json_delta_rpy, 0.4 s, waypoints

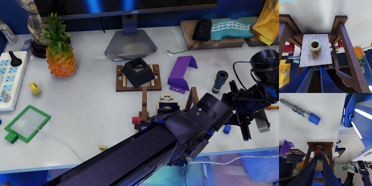R 312 -293 86, 16 46 -88, -96 29 -2, 14. L 343 -166 109, 69 -11 -72, 24 97 8, 17. Camera 71 -12 607, 59 -15 -80, -25 -97 0

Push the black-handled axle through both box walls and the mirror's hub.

{"right": {"position": {"x": 0.5, "y": 1.4, "z": 4.5}, "rotation": {"roll": -1.4, "pitch": 1.2, "yaw": 0.6}, "grip": 0.00}, "left": {"position": {"x": -2.8, "y": -4.2, "z": -1.1}, "rotation": {"roll": -2.0, "pitch": 1.5, "yaw": -1.7}, "grip": 0.00}}
